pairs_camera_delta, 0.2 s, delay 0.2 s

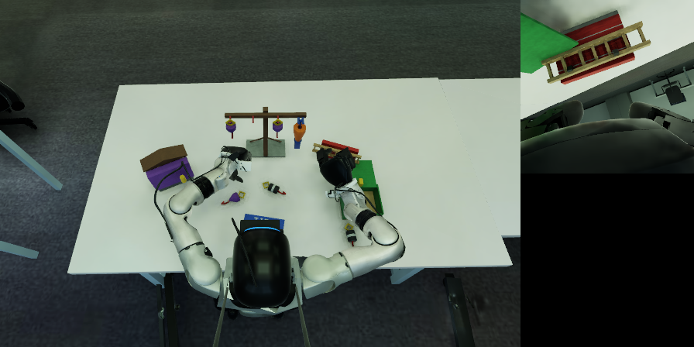R 243 -58 970, 26 -46 85, -84 -53 -3, 44, tips -30 60 130, -31 112 124, -56 44 53. L -55 3 1047, 32 69 64, 43 -71 55, 42, tips 26 58 123, 31 112 125, 53 41 49. Camera 995, -2 -48 -88

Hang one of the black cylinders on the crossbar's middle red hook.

R: position x=+0 y=-3 z=-26 rotation rx=+4.6 ry=-15.1 rz=+10.6 grip=-2 thumb thumb_x=+0 thumb_y=+0 thumb_z=+0 index index_x=+0 index_y=-1 index_z=+0 | L: position x=+46 y=-3 z=+24 rotation rx=+8.1 ry=-11.8 rz=+13.6 grip=-4 thumb thumb_x=+0 thumb_y=+0 thumb_z=+0 index index_x=+0 index_y=+1 index_z=+0
